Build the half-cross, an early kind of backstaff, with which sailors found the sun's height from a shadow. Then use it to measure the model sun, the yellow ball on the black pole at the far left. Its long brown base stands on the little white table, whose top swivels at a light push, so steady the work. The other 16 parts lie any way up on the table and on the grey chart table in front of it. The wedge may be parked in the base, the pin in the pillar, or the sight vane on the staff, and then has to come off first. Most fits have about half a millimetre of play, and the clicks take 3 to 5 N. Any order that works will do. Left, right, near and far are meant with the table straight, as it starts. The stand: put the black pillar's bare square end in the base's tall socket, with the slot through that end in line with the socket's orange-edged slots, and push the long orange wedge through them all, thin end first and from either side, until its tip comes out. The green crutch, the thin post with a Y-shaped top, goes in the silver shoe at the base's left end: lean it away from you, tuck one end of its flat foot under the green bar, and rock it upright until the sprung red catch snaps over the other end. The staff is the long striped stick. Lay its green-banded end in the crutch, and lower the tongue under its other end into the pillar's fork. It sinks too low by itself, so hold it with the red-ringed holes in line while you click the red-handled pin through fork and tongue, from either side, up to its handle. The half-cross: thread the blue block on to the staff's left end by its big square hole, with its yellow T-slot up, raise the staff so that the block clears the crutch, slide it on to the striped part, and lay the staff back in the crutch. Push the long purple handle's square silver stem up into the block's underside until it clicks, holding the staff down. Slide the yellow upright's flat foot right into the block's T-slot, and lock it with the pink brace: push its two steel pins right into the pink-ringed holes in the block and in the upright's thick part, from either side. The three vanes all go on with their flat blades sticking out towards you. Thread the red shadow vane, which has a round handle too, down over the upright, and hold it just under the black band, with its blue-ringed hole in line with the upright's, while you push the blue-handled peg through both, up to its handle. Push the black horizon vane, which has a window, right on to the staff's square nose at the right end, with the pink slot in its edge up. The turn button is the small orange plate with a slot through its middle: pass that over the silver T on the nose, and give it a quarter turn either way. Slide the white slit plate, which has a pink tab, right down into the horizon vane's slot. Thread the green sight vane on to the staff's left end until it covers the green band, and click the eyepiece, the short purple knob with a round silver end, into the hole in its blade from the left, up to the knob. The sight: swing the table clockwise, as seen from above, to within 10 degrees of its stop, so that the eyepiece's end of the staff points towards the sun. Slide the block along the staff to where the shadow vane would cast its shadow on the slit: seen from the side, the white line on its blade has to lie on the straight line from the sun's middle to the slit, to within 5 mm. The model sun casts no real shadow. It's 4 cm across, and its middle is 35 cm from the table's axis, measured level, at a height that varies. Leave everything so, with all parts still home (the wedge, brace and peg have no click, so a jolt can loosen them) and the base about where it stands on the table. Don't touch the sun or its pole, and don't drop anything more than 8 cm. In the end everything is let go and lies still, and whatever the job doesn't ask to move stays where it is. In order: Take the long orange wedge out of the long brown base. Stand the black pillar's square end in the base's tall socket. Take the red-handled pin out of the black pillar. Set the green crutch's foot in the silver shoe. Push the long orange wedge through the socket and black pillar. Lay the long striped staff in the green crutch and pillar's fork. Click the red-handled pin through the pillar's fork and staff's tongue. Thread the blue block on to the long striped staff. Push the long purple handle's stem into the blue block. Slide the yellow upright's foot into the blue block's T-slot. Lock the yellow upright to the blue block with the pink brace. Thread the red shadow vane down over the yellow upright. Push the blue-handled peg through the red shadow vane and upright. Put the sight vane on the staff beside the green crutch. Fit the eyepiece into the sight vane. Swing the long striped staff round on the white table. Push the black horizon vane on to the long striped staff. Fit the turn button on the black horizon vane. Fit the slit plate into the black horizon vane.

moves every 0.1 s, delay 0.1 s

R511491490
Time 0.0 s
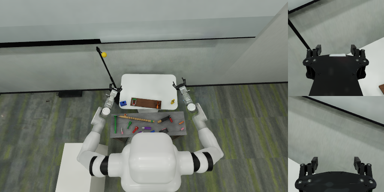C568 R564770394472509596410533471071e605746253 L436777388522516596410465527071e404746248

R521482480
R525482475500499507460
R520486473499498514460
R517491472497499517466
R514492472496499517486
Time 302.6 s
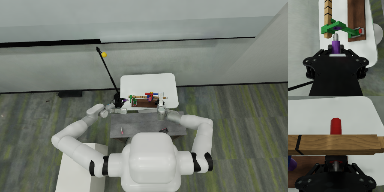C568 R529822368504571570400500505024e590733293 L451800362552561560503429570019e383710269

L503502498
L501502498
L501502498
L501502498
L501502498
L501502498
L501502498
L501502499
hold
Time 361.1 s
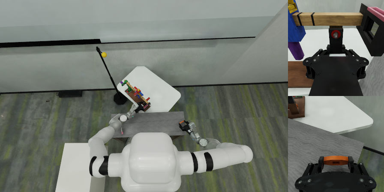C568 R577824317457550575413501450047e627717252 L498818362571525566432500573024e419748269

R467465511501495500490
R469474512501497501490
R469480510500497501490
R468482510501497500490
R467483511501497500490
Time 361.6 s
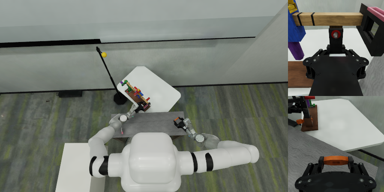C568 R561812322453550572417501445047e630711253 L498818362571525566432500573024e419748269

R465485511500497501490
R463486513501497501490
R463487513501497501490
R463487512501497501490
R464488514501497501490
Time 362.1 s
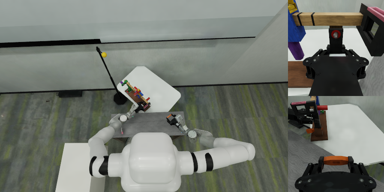C568 R545806327449550570420501441047e628714256 L498818362571525566432500573024e419748269

R463489514501497501490
R464489514501497501490
R464490515500497501490
R464491517500497501490e488520510
R464490518501497501490e487520510
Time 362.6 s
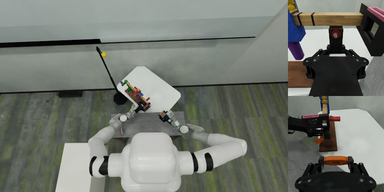C568 R528802334445550567423501436047e624721261 L498818362571525566432500573024e419748269

R469494515501497501490
R474497513500497500490
R479496514
R483496512501498500490
R489498508
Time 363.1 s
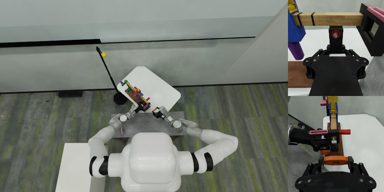C568 R516801340442550565426500433047e618727266 L498818362571525566432500573024e419748269

R492499507
R493499507
R493498507
R494499507
R494499506500499500490
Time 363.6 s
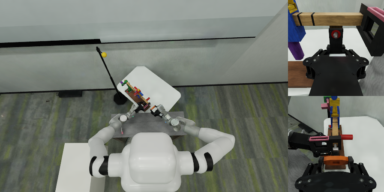C568 R512800343442550565426501433047e616729269 L498818362571525566432500573024e419748269

R494499506
R495499506
R497499504
R499500502
hold
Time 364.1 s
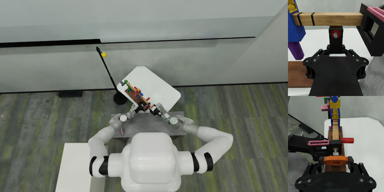C568 R511800345442550564426501432047e614730270 L498818362571525566432500573024e419748269

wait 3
R498500501501499500490
R496501502502498499490
R496500503
R496500503
R497500503
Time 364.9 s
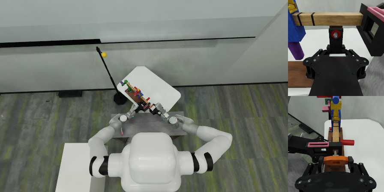C568 R510800346441549564428503431047e613731271 L498818362571525566432500573024e419748269

R497500502
R497500502
R497501503
R497500504
R496500505
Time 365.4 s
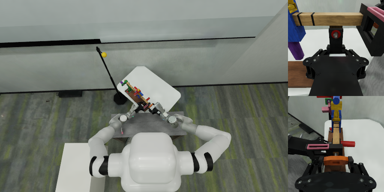C568 R508801347441549564428503431047e612732272 L498818362571525566432500573024e419748269

R495500505
R495500506
R495499505
R496499505
R497499503
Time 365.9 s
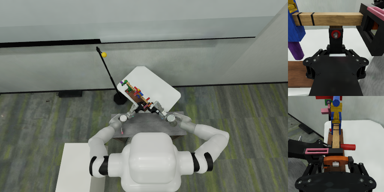C568 R506801350441549564428503431047e610733274 L497818362571525566432500573024e419748269

R498499502
L502500499
L502500499
L502500499
L502500499
L502500499
L502500499
R500500500496500505490 L502500499
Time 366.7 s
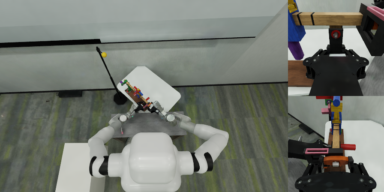C568 R506801350441549564428503431047e610733274 L497818362571525566432500573024e419748269

R500500500492501509490 L502500499
R501500500490501511490 L503500498
R502500500490500511490 L503500498
R502501501490500511490 L503500498
R503501501490501511490 L503500498
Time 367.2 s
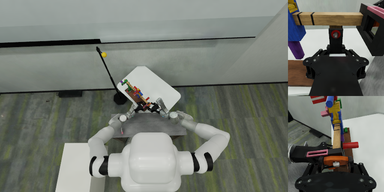C568 R505800350431548555430477433047e611732273 L497818362571525566432500573024e419748269

R502501501490501511490 L503500498
R502501501490500511490 L503500498
R502501501490500511490 L503500498
R502502501490501510490 L503500498
R501502501490501510490 L502500499
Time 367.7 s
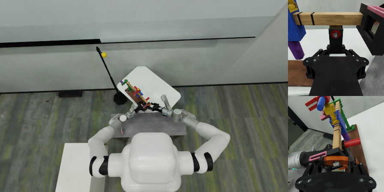C568 R506800350422543546437451440047e610733273 L497818362571526566432500573024e419748269

R501502501490500511490 L502500499
R501502500490500511490 L502500499
R501502500489500511490 L502500499
R500502500489500511490
R500502501490501511490
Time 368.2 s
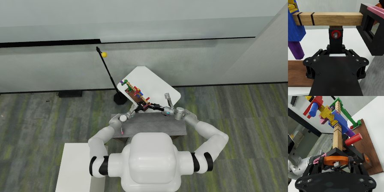C568 R506800350414534539450429451047e608735273 L497818362571526566432500573024e419748269

R500502500490501511490
R500503500489500511490
R499502500489500511490
R499502501490500511490
R499502500490500511490
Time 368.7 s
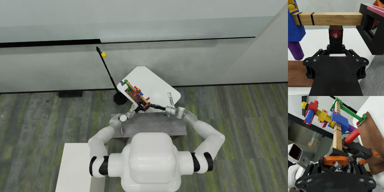C568 R506800350408523533466412467047e604739275 L497818362571526566432500573024e419748269

R499502500489500511490
R499502500489500511490
R499502500490500511490
R499502500490501511490
R498502500489500511490
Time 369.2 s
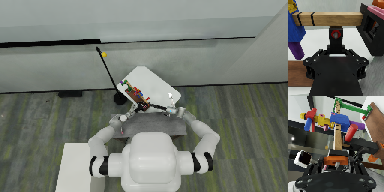C568 R507800350405510530485402485047e597742276 L497818362571525566432500573024e419748269

R498502500489500511490
R498502500490500511490
R498502500494500506490
R498502500
R498501500
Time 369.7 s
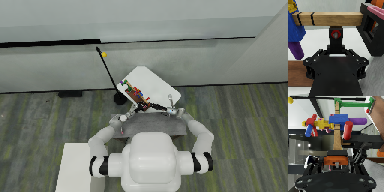C568 R507801350405500530499400498047e591745278 L497818362571525566432500573024e419748269

R498501500
R498501500
R498501500
R498501500
R498501500
R498501500500500499515
R498501500500500499515
R499501499500500500513
hold
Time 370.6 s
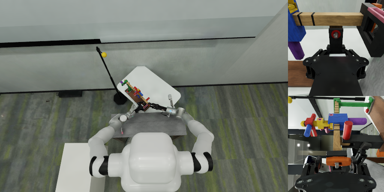C568 R506801350404501530499400498061e591745278 L497818362571525566432500573024e419748269

hold
hold
hold
L499500500500500500515
L499500500500500500515
L499500500501499500513
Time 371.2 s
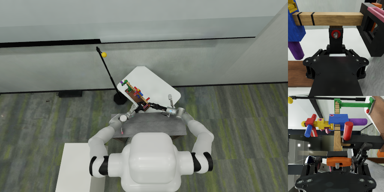C568 R506801351405501530499400498061e591745278 L498819361571526565433500574035e419748269

L498498502
L499498503
L499497503
L499497503
R514500495 L487494494
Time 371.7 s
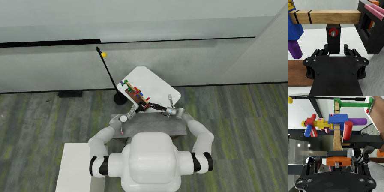C568 R506801350405501530499400498061e593745277 L498819361571526565432500574037e418747268

R528499490 L477491484500500500500
R527501492 L479494486
R516498491503498492500 L489490491503507500500
R507493487507495486500 L491486492506514501500
R508490487510494484500 L483486494507516504500
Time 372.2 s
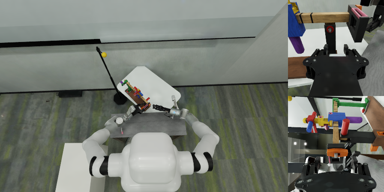C568 R514800345404509527489401493061e601741274 L491816352578525557442497581037e410744266

R507491488511495484500 L482486494508516504500
R503492490511496485500 L483487491508515504489
R501494491511496485500 L482488489508515505489
R499498493512496486477 L482488487508516505492
R498499495513497486477 L482488487509515505500
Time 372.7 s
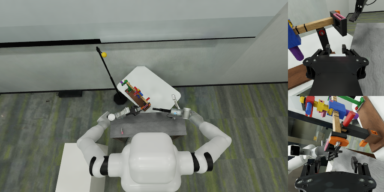C568 R515799340408531524463411472054e612733270 L484811344591527533471482594027e404738269

R496502496514498486484 L482489486509515506500
R495503497514498487500 L483490484509515506500
R493506498514498488500 L484489484509515506500
R492507499515499489500 L483490482509514506500
R491508502516500490500e497507495 L483490482510514507500
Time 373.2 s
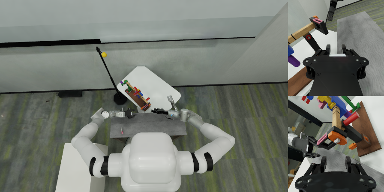C568 R513803340416545532445433450038e614731269 L475808333593535511501467594027e398732270

R489510502515500490500 L484492480510514507500
R488511504515501491500 L485492481510514507500e486490491
R487512506516501492500 L484493481510513508500e486490489
R487514507517501493500 L485492483510512508500
R488515509517502493500 L486493482510512508500
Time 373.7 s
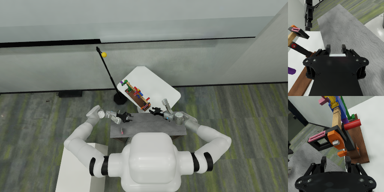C568 R508809343425546548435461434038e610736268 L466808320586551493533456584027e390726266

R489516511517503494500 L487494483511511508500
R488516512517503495500 L487495483511511509500
R488518514517503496500 L488496482510511510500
R489518516517503496500 L489497482510511510500
R492515514513503497500 L490499483511510510500
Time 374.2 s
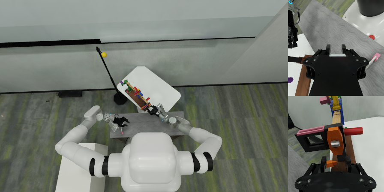C568 R503816351432533565429491430038e601744269 L458809309571569486559452565027e383718260

R494511511510503499500 L490500483511509511500
R497506506505502499500 L491501484510509511500
R498504501 L492501485510509511500
L493503486510509511500
L494505485510509512500
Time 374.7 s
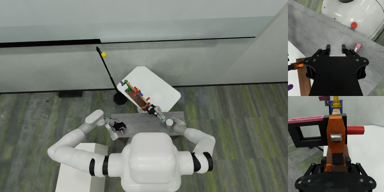C568 R501819353434529569427497431038e594748270 L451812300551586491579458545027e379712253

L494507486510508513500
L495508486509507513500
L496509488509507513500
L497510489510507513500
L498511491510506513500
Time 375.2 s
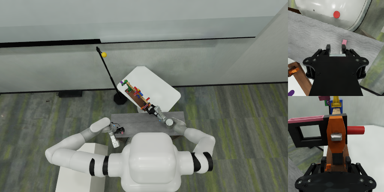C568 R501819353434529569427498431038e594748270 L445818295524597503593476528027e378711250

L500511492508505512500
L503506494505504506500
L503506497504503505500
L501507500505502507500
L503507498504502506500
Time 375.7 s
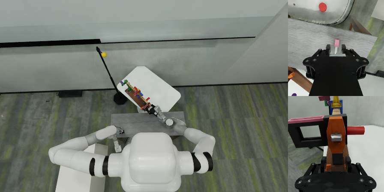C568 R501819353434529569427498431038e594748270 L444823294507599514598490520027e379715251

L502507497504502505500
L502504499502502503500
L503504498502502503500
L501505502504501504500
L502506499503501504500
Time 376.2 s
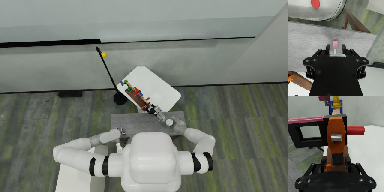C568 R501819353434529569427498431038e594748270 L444825293499598520599498516027e381719252

L501503499
hold
hold
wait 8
R497502506502500501500 L500507503
R494504511503500501500 L499512504501501501500
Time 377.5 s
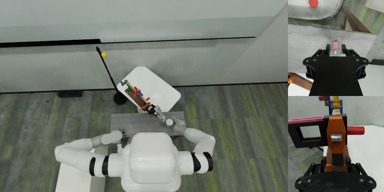C568 R501819354434528569427498431038e593748271 L444827294497598521599499516027e382721252

R493504512503501500500 L499513504502502501500
R495501508 L500509500
R496501506 L500507499
R497501507 L501507500
R496501507 L501508500
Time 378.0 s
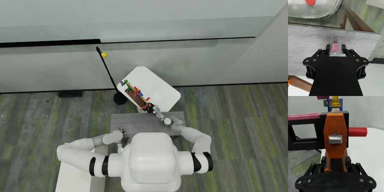C568 R498821358434526570427500432038e588750272 L444831295497597523599500514027e384723253

R496500506 L501506500
R496501505 L501506500
R496501506 L501507500
R498501505 L500505500
R499499503501500501462 L500502499500500500473
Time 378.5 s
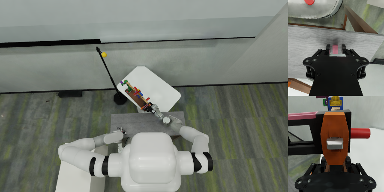C568 R496822360434526570427500432038e586751274 L443834296497597523599500514027e385725253

R501500501501500501462 L501501499500501500473
R501500500500500500475 L501501499500501500485
R501500500500500500477 L501501499499500500490
R501500500500500500477 L501500499500500500490
R501500500500500500477 L501500499500500500490
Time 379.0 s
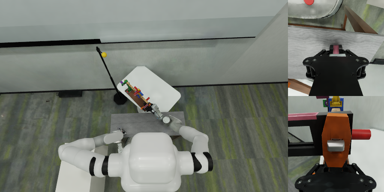C568 R496821360434525571427500432024e585751274 L443834296497597523599500514011e384723253

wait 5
L496486500
L491471502
L478461512
L470458518
L475459524500499498490
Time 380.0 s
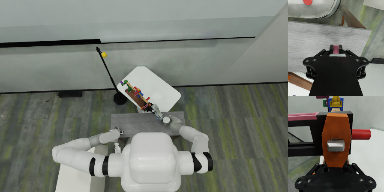C568 R496821360434526570427500432024e585751274 L435822297497598521599500514011e380715251

L488460527498498496490
L497468527495495492490
L499476524492493489490
L500481523491492488490
L502481523491492488490
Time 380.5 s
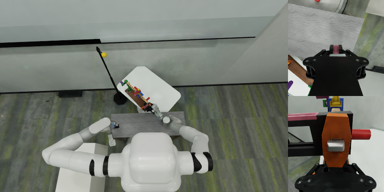C568 R496821360434526570427500432024e585751274 L434808304512599506596487524011e376707251

L505482522491492487490
L505483522491492487490
L505485521491492487490
L506485521492491487490
L507486520492491487490
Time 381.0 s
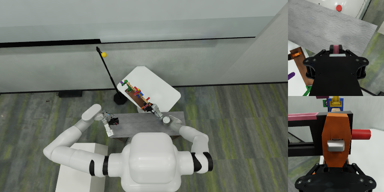C568 R496821360434526570427500432024e585751274 L439800312537592491586469541011e378708255

L508487519492491486490
L509488519492491486490
L508488518492491487490
L510489517493491486490
L510490516493491486490
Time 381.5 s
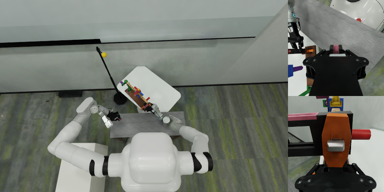C568 R496821360434526570427500432024e585751274 L446794319562577486568456559011e381711261

L511491514492491486490
L511492514492491486490
L512493514493490486490
L512493514493490486490
L513493511493490486490
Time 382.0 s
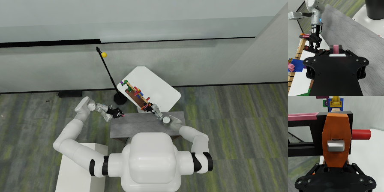C568 R496821360434526570427500432024e585751274 L453788326583555489543450575011e384716266

L512495511493490486490
L513495511493490486490
L514496510493490486490
L514495509494490486490
L514495510494489486490
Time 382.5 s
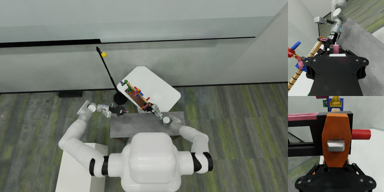C568 R496821360434526570427500432024e585751274 L461784332595530501514452586011e388722267

L514495510494489486490
L515496509494489486490
L515495509494488486490
L516495509494488486490
L516495508495488486490e510521485
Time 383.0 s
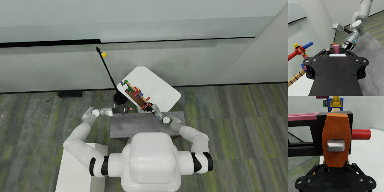C568 R496821360434526570427500432024e585751274 L469781337598506520484462591011e392729265

L517495507495488486490e511523483
L515495508495487486490
L515495508495487486490
L516496506495487486490
L516497505495487487490
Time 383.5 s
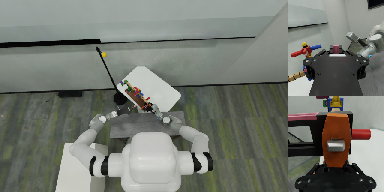C568 R496821360434526570427500432024e585751274 L477779341589485542456477587011e398738258

L516497505495487487490e517522478
L516496505495487487490e521524476
L515497506494486487490
L515497506495486488490
L521498504497492493490
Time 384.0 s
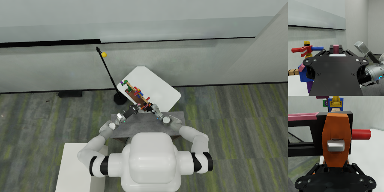C568 R496821360434526570427500432024e585751274 L485778344572472564433497574011e407748250

L522499503499497497490
L517499505e518510496
L514500505e517509495
L510501504
L506503503
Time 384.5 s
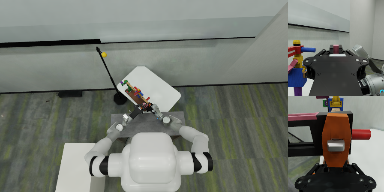C568 R496821360434526570427500432024e585751274 L495778345570470565432500573011e415753248

L503506502
L502507502
L503506502
L503506501e511505498
L503505501e512505497
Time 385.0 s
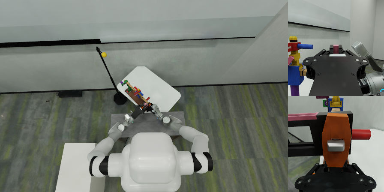C568 R496821360434526570427500432024e585751274 L498781345570470565432499573011e418754248

L499503503
L498502502
L498500501
hold
L498500501
L498500501
L498500501
L498500502
L498500502
L498500501
L499499501
L499499502
L498499502
L498499502
L498499502
L498500502
L498500502
L499499501
